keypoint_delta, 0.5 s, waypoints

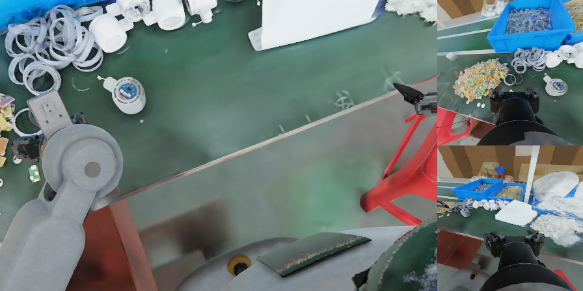R 322 779 352, -47 60 64, 81 2 58, 102. L -300 864 271, -45 80 41, 83 20 52, 78. Camera 949, 0 96 27, 100 0 0

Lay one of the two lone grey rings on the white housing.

L508522560474512472496500463
